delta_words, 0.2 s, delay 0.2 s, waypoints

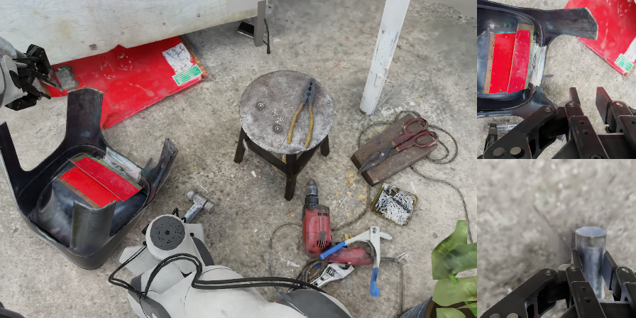R -199 1193 288, -18 97 15, -76 -23 60, 25. L -406 798 530, 12 95 29, 36 -31 88, 24. Camera 1226, 0 91 42, 100 0 0

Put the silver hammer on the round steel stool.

R right 10 down 6 away 1 tipnear 1 cw 6 close 25 L near 1 tipaway 0 open 1
